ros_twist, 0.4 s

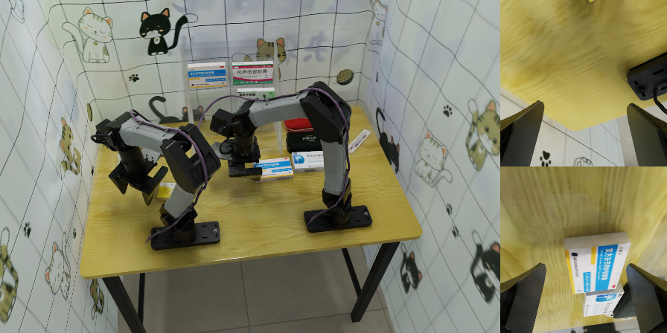R 202 1 58, 13 2 -99, 99 0 13, 86. L 99 358 103, 7 -5 -100, -59 -81 0, 87. Camera -692 134 1069, 66 -9 -74, -13 -99 0

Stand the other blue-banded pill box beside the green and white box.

right_twist: {linear: {x: 0.010, y: 0.000, z: -0.013}, angular: {x: 0.01, y: 0.00, z: 0.00}}
right_gripper: {position: 0.087}
left_twist: {linear: {x: 0.000, y: 0.000, z: 0.000}, angular: {x: 0.00, y: 0.00, z: 0.00}}
left_gripper: {position: 0.087}
